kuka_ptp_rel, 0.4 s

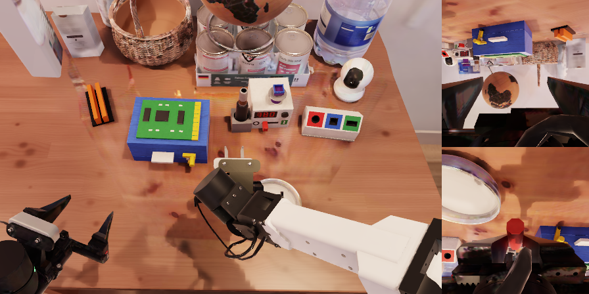R joints 52 102 61 -22 30 42, 300 -34 79, 63 3 -77, -5 100 -1, 20. L joints -7 10 11 -21 13 6, 220 243 148, 89 -29 -35, 32 95 3, 87. Camera 4 -3 778, 49 1 -87, 3 -100 1

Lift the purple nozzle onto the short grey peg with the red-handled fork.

R: PTP_REL {A1 6.01, A2 10.74, A3 4.64, A4 -0.57, A5 3.75, A6 11.46}
R: GRIP(0.0)
